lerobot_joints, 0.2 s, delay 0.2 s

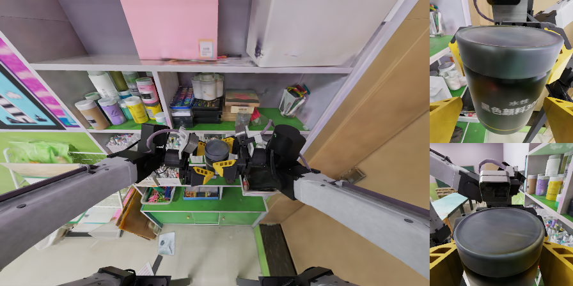R joints 14 80 45 32 -72 -2, 286 -5 339, 6 100 -1, 100 -6 -3, 72. L joints -11 82 54 -8 75 31, 287 20 305, 2 -99 -15, -100 -3 6, 90. Camera 42 7 610, 74 0 -67, 0 -100 1
{"right_j1.pos": 13.9, "right_j2.pos": 80.3, "right_j3.pos": 45.0, "right_j4.pos": 31.9, "right_j5.pos": -72.2, "right_j6.pos": -1.6, "right_grip.pos": 76, "left_j1.pos": -11.2, "left_j2.pos": 82.4, "left_j3.pos": 54.0, "left_j4.pos": -7.5, "left_j5.pos": 75.3, "left_j6.pos": 31.1, "left_grip.pos": 95}

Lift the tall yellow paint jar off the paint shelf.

{"right_j1.pos": 2.4, "right_j2.pos": 73.9, "right_j3.pos": 42.2, "right_j4.pos": 28.5, "right_j5.pos": -72.4, "right_j6.pos": -2.1, "right_grip.pos": 62, "left_j1.pos": 0.5, "left_j2.pos": 77.6, "left_j3.pos": 48.7, "left_j4.pos": -5.3, "left_j5.pos": 76.9, "left_j6.pos": 32.0, "left_grip.pos": 98}
